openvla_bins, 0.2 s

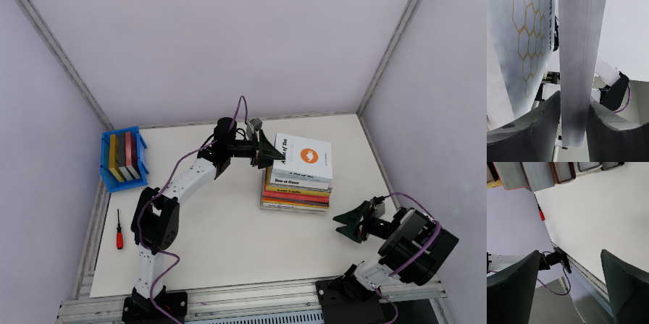R 323 206 912, -72 -22 66, 34 71 62, 61. L 115 -12 840, 100 3 9, 9 -54 -83, 21. Camera 976, -2 -54 -84

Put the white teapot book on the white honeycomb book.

128 128 128 128 128 128 176 128 128 128 128 128 129 0
